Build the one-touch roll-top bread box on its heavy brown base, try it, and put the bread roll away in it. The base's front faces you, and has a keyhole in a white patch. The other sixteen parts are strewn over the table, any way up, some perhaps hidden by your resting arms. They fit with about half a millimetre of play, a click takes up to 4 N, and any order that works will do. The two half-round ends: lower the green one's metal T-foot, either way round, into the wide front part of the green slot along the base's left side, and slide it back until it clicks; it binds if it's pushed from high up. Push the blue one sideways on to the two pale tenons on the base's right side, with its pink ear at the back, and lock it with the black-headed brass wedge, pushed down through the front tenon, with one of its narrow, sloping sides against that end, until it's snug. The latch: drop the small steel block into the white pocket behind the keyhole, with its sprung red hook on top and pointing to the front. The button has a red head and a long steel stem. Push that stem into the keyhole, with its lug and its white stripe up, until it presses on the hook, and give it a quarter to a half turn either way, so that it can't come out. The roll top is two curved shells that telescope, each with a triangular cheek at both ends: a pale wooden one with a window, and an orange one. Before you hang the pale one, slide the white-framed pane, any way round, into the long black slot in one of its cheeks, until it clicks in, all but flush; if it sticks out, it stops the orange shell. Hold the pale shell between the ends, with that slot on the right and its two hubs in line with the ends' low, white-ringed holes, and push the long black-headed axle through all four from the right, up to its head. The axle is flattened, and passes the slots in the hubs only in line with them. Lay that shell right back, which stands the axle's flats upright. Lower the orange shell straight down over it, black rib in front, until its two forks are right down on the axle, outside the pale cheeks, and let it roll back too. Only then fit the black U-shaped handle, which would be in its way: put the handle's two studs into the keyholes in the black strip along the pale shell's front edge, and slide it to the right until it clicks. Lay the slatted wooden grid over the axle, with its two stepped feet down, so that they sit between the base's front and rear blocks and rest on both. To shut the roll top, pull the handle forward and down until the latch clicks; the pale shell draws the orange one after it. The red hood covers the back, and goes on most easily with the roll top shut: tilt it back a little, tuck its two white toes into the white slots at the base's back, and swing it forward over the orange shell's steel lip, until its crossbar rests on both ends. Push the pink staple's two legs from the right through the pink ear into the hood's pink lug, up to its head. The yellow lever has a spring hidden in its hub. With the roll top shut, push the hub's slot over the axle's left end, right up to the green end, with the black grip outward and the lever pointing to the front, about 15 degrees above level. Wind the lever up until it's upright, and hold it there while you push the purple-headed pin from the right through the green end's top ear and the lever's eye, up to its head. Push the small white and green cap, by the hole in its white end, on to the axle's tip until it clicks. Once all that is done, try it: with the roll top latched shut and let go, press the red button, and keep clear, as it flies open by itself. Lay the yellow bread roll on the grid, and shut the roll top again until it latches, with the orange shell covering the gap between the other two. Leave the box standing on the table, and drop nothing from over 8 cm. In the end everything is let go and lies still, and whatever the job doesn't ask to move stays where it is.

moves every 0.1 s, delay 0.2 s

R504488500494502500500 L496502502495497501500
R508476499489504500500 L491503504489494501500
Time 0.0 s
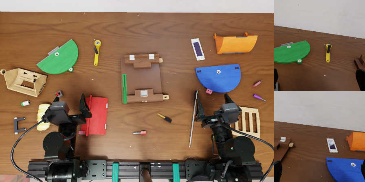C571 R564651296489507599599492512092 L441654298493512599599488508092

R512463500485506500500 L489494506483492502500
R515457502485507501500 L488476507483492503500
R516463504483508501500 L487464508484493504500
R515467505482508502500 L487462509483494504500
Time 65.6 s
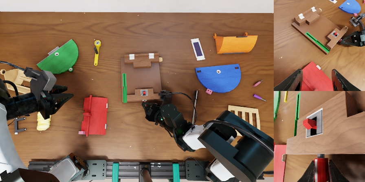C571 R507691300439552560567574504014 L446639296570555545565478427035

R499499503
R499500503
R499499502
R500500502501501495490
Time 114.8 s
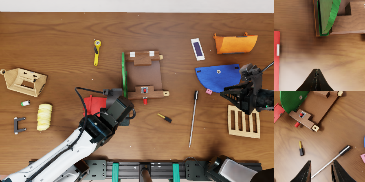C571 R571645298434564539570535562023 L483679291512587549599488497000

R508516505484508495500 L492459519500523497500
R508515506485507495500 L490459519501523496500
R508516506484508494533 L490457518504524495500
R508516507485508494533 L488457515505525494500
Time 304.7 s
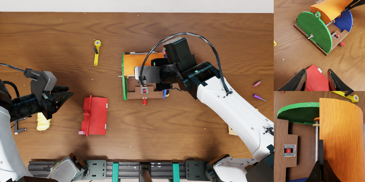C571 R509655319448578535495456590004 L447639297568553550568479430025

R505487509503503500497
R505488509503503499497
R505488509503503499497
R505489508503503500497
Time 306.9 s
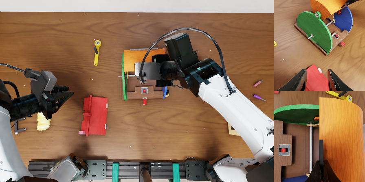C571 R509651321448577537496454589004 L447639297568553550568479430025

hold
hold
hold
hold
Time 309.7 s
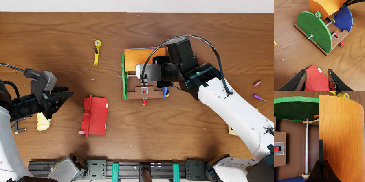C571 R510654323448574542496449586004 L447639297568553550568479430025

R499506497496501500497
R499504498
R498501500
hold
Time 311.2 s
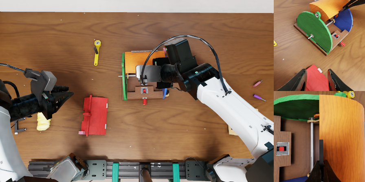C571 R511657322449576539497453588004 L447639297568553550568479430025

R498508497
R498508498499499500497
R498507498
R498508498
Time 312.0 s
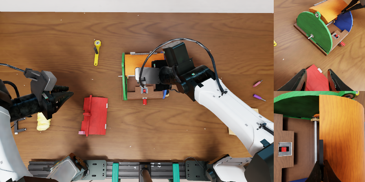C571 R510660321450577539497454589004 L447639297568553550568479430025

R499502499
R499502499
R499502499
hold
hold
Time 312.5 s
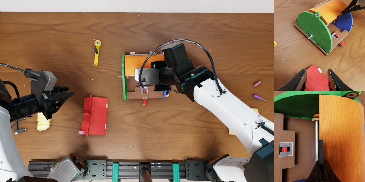C571 R510661321450578538497454589004 L447639297568553550568479430025

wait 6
R498500501
R498502501
R498505501
R498506501
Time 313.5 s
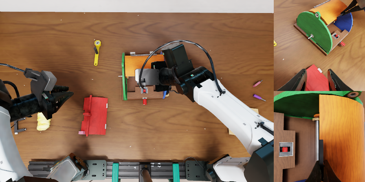C571 R510662321450578538497454589004 L447639297568553550568479430025

R498506501
R498506500
R498506500
R498506500
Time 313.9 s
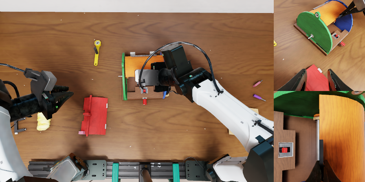C571 R510664321450578538497454589004 L447639297568553550568479430025

R498504500
R498501500
R498501500
R498501500
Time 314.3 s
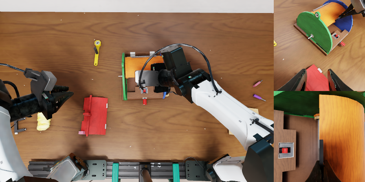C571 R510666321450578538497454589004 L447639297568553550568479430025

R498501500
R498501500
R498501500
R498501500
R498501500
R498501500
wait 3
R499501504495500500497
R500500507491501499497
R500499510489500500497
R500499510488500500497
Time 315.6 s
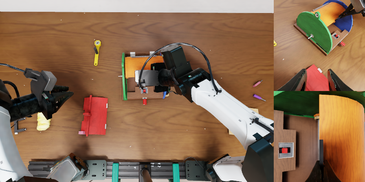C571 R510666322450579537497456590004 L447639297568553550568479430025

R500499510488500499497
R500499511488500500497
R499499511488500500497
R499500510488500500497
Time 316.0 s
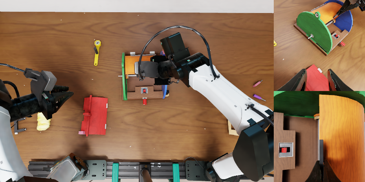C571 R510664325451583526497468595004 L447639297568553550568479430025

R499500511488500500497
R499500511488500500497
R499501508492500500497
R499501507493500500497
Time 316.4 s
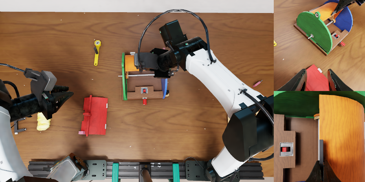C571 R510664328451586514497482598004 L447639297568553550568479430025

R499501507492500500497
R499501507493500500497
R499501508492500500497
R499501508491500500497
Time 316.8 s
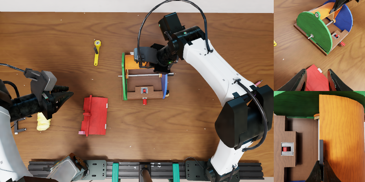C571 R510663330451587507497491600004 L447639297568553550568479430025

R499501508493500500497
R499501506496500500497
R499502503
R499502502
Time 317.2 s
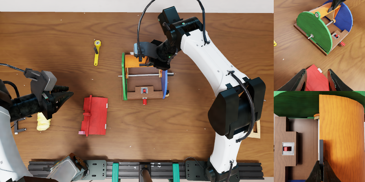C571 R510663332451587500497499600004 L447639297568553550568479430025

R499502501
R499502501
hold
hold
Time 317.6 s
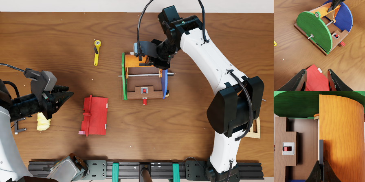C571 R510663332451587498497500600004 L447639297568553550568479430025

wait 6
R499502501499500500531
R500502501499500500531
R499501500500500500519
R499499499
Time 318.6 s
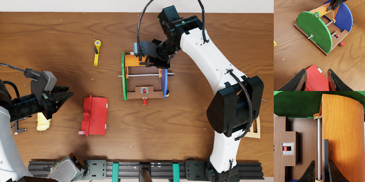C571 R510664333452588498497500600024 L447639297568553550568479430025

R499498498
R499498497
R499498498
R499498498
R499498498
R499498498
R499498498
R499498499
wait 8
R504493500
R507488500
R511478499
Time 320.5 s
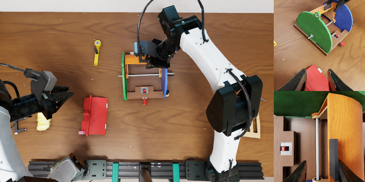C571 R510664333452588499497500600033 L447639297568553550568479430025

R515469503
R512471509504500502500
R504474514507500504500
R498480510506499504500
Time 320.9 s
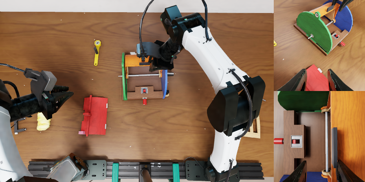C571 R513663330455589493497506600033 L447639297568553550568479430025

R496483508505499504500
R496483509506499504500
R496483509506499504500
R497486506504499504500
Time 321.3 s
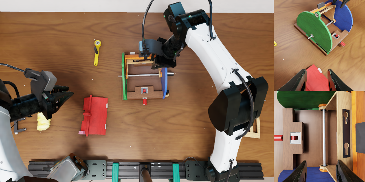C571 R515660331455589495498505600033 L447639297568553550568479430025

R498490504502500503500
R498493502
R498496500
R498498499
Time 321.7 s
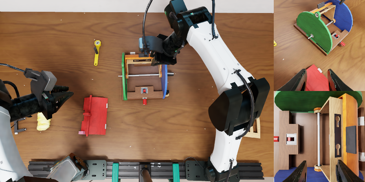C571 R515657333453588498497501600033 L447639297568553550568479430025

R499498499
hold
hold
hold
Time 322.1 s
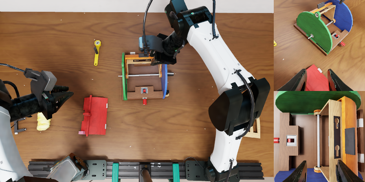C571 R514657333452588498497501600033 L447639297568553550568479430025

R515495503501504500500
R529491505501507500500
R531491504500508500500
R535494501500509499540
R536500497498510499540
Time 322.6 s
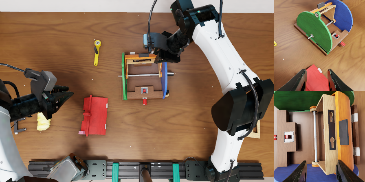C571 R519654335451587502502499600033 L447639297568553550568479430025

R541502496497512499534
R544503497498513499516
R543503497499513499507
R542504495499513499500
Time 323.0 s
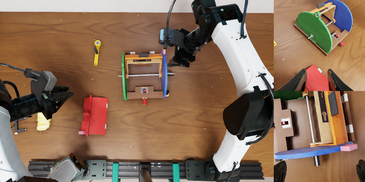C571 R532652336452587507514499599084 L447639297568553550568479430025

R543505493498514499500
R543506491498515499500
R543507490498515499500
R528507491498510499500
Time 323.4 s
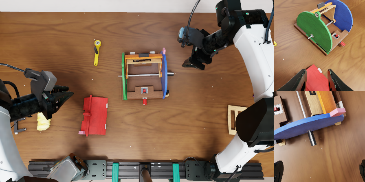C571 R545651335453587514527498596088 L447639297568553550568479430025

R528509489498510499500
R531511487498512499500
R540511484497515499500
R528508488497511499500
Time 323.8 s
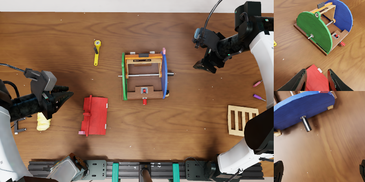C571 R558651333456587522541498591088 L447639297568553550568479430025

R527510486497511499500
R530513483497512499500
R538514479497515499500
R539514477498516499500
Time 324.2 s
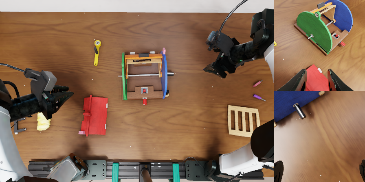C571 R569652329459587527552498585088 L447639297568553550568479430025

R536515474498516499500
R533516474497516500500
R532518472496516500500
R531520471496517500500
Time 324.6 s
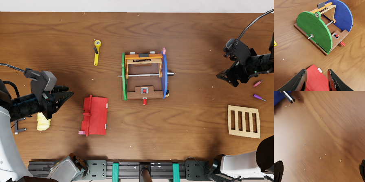C571 R580653324463587534565497576088 L447639297568553550568479430025

R528520471496516500500
R527520469497517500500
R527522467497517500500
R523521468496516500500
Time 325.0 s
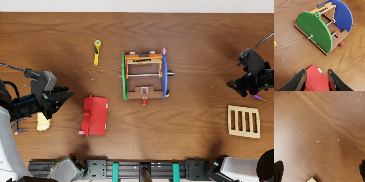C571 R591656316469586540578498563088 L447639297568553550568479430025

R521523468496516501500
R520525466496517501500
R517524467496516501500
R515525466496516501500
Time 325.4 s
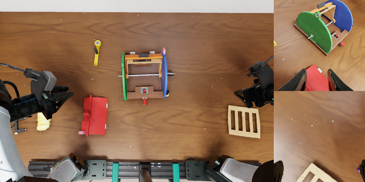C571 R601660305478586546589498546088 L447639297568553550568479430025

R515527464496517501500
R512526467496516501500
R509528467496516501500
R509530465496518501500
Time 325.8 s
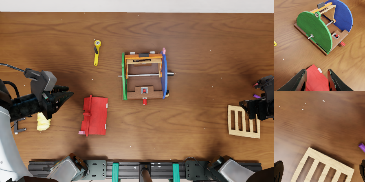C571 R607665295487586550596498529088 L447639297568553550568479430025

R506529467496516502500
R504531466496517503500
R503532467496517503500
R501531469496515503500
